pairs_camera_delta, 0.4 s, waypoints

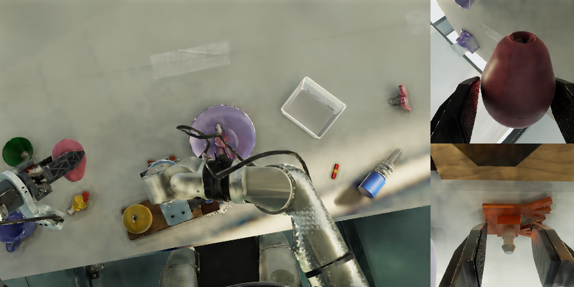R -98 50 810, -9 -8 99, -94 34 -6, 37. L -249 25 691, 58 -50 64, -70 9 71, 54. Camera 822, 0 -22 -98

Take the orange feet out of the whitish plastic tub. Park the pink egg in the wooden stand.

R: position x=+0 y=+1 z=-41 rotation rx=+0.5 ry=+0.0 rz=+0.8 grip=+1 | L: position x=+0 y=-3 z=-3 rotation rx=+0.4 ry=+0.2 rz=-0.1 grip=-40
